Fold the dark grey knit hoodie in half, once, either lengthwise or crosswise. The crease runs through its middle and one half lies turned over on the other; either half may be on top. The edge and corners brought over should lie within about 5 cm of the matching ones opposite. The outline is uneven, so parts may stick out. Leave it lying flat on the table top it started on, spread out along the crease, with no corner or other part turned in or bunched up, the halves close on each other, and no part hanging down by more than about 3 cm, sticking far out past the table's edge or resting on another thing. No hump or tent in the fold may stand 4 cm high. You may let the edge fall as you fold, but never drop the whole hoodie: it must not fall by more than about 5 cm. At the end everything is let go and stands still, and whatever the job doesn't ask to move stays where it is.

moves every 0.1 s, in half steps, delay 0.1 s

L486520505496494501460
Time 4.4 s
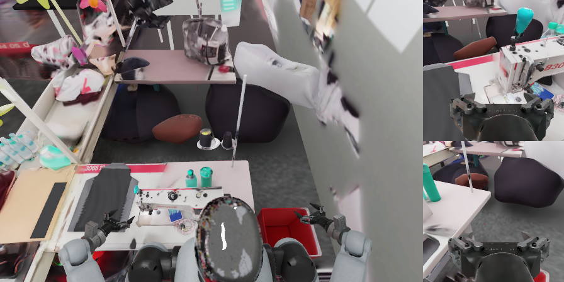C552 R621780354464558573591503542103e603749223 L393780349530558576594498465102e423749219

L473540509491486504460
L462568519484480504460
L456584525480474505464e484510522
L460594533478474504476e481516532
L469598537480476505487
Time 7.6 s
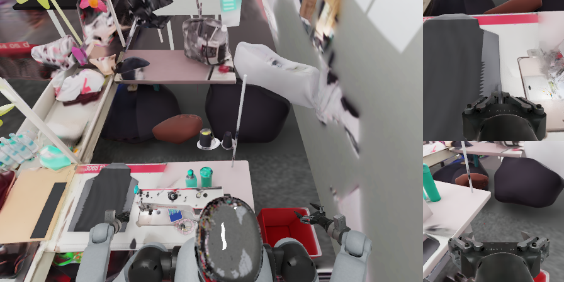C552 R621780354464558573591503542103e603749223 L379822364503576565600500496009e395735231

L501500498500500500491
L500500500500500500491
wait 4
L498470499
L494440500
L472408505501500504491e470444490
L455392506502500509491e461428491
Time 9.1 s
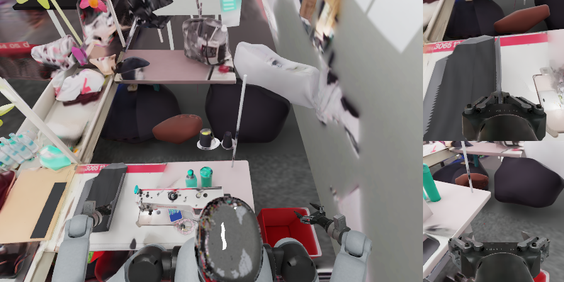C552 R621780354464558573591503542103e603749223 L360792363496576564600508497009e387719229

L377458504500498516491
L375478501502496515491
L371492500502494515491
L373512501500496515491e472468540
L377526502500496515491e470468550
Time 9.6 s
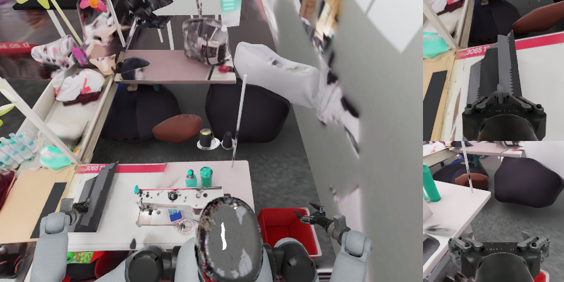C552 R621780354464558573591503542103e603749223 L330786364485575565598521499009e380708236

L383548495498496514491
L388564492498496514492
L405582493497496512492
L415594491497496510492
L442586492498496506492
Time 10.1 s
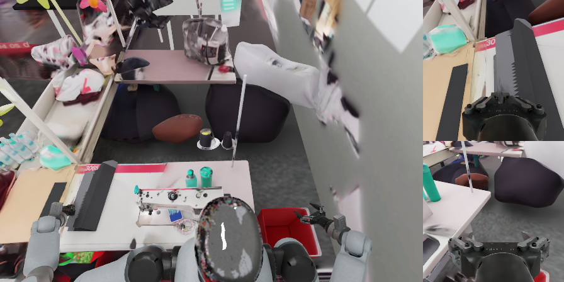C552 R621780354464558573591503542103e603749223 L305801365475572565595531501009e373705251

L457572490498496506492
L478554496e502536530
L485538500e506542514
L491522502
L493510502
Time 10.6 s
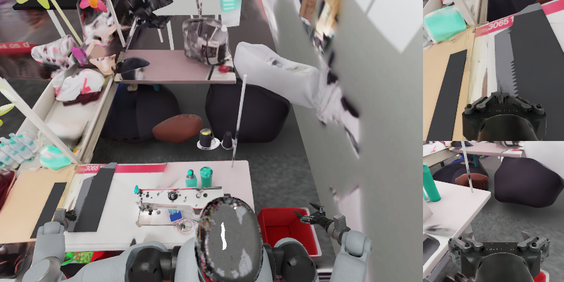C552 R621780354464558573591503542103e603749223 L298817364473572563594534502009e372710261

L495502503
L495498503
L497496503
L497496503
L497496503
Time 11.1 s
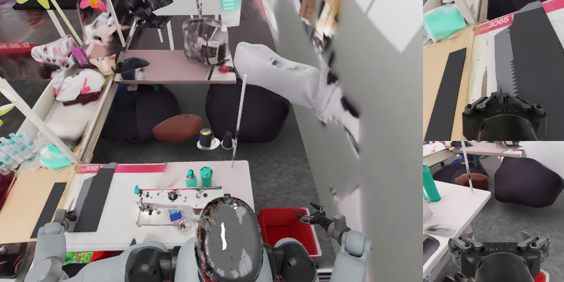C552 R621780354464558573591503542103e603749223 L297818364472572563594534502009e372711262

L497496503
L497496503
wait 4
L500500500500500500520
L500500500500500500520
L500500500500500500516
hold
hold
